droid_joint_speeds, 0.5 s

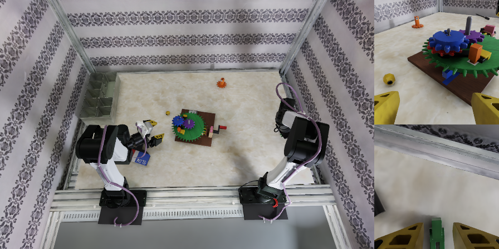R joints -19 98 52 -24 26 50, 301 -488 34, 14 -51 -85, -96 -27 0, 25. L joints 0 102 13 72 54 15, 300 156 86, 53 -83 -18, -85 -53 -3, 65. Camera -177 22 957, 50 0 -87, -2 -100 -1

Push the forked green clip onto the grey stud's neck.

[-0.01, 0.02, -0.01, 0.04, 0.01, 0.01, 0.74, 0.00, 0.00, 0.00, 0.00, 0.00, 0.00, 0.30]
